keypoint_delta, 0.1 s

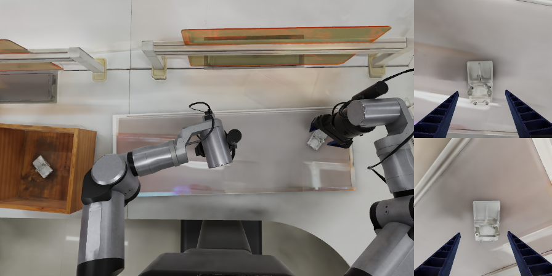R 379 943 60, -9 99 -11, 80 1 -60, 77. L -2 940 16, 1 100 0, 98 -1 19, 77. Camera 1011, -4 100 6, 100 4 0

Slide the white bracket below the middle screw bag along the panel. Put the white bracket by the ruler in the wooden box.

R501511498499500502506499496 L499511498505500501496500499
